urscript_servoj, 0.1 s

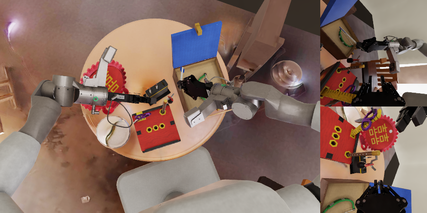R joints 22 63 -68 -105 -19 7 5, 404 -146 230, 61 52 -60, 66 8 75, 6. L joints -62 32 91 -68 -91 50 -51, 363 -26 315, -34 -88 -34, -36 -21 91, 23. Camera 141 28 1176, 22 -8 -97, -35 -94 0
servoj([0.3779, 1.1079, -1.1805, -1.8388, -0.3325, 0.1265, 0.0787]) # right
rq_move(234) # right
servoj([-1.0739, 0.5566, 1.5854, -1.1803, -1.5930, 0.8675, -0.8936]) # left
rq_move(172) # left

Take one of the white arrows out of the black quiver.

servoj([0.3482, 1.1302, -1.2318, -1.9043, -0.5112, 0.2255, 0.0285]) # right
rq_move(255) # right
servoj([-1.0747, 0.5566, 1.5867, -1.1803, -1.5933, 0.8674, -0.8934]) # left
rq_move(169) # left
